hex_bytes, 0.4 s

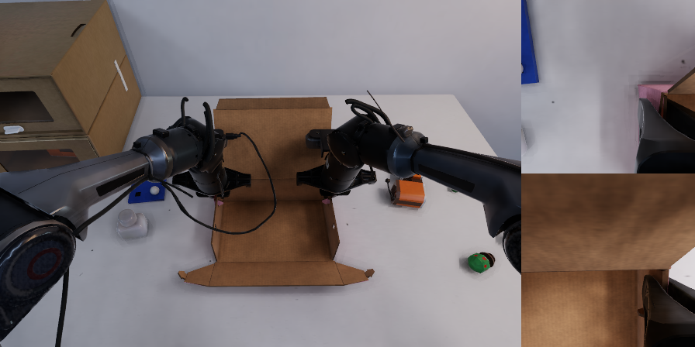R 134 513 395, 0 95 30, 100 0 0, 5. L -97 515 394, 0 95 31, 100 1 0, 12. Camera 575, -1 76 65, 100 1 0

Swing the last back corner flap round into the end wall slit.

800800800800800800FA88487F254F7FB80182FC78
